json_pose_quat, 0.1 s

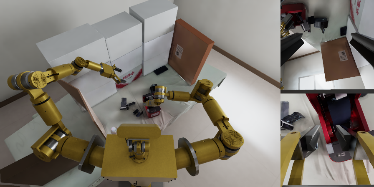R 453 -56 128, 43 16 -89, 8 -99 -14, 34. L 562 139 382, 35 -56 -75, 92 35 17, 90. Camera -193 -15 1255, 56 2 -83, 2 -100 -1
{"right": {"position": [0.453, -0.056, 0.128], "rotation": [0.078, -0.972, -0.021, -0.222], "gripper": 0.034}, "left": {"position": [0.562, 0.139, 0.382], "rotation": [0.329, 0.554, 0.753, -0.133], "gripper": 0.090}}

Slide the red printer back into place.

{"right": {"position": [0.452, -0.054, 0.127], "rotation": [0.071, -0.971, -0.049, -0.223], "gripper": 0.037}, "left": {"gripper": 0.091}}
